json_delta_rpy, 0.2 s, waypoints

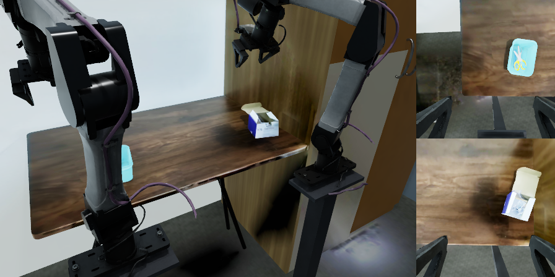R 293 -222 314, 48 -1 -88, 1 -100 2, 88. L 272 352 308, 44 0 -90, -1 -100 0, 89. Camera -462 357 549, 76 -43 -48, -49 -87 0

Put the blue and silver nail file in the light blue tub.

{"right": {"position": {"x": -14.8, "y": -17.0, "z": 4.4}, "rotation": {"roll": 0.2, "pitch": 0.7, "yaw": 0.6}}, "left": {"position": {"x": 0.4, "y": -0.2, "z": 0.2}, "rotation": {"roll": -0.2, "pitch": 0.0, "yaw": -0.5}}}
